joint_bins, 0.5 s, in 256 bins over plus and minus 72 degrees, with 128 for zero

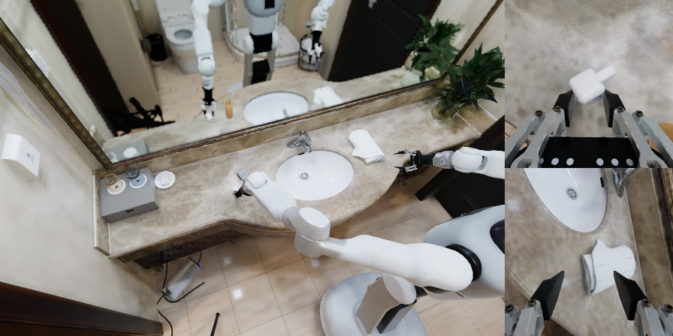R joints 2 15 -50 124 17 -35 -18, 493 -188 178, 63 31 -71, 77 -19 61, 65. L joints -30 -35 97 -51 -124 32 -13, 643 604 55, 46 20 -87, 38 -92 -1, 37. Camera 23 748 1217, 53 -19 -83, -33 -94 1

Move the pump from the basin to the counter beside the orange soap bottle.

128 128 128 128 128 128 128 161 130 124 136 133 123 124 133 0
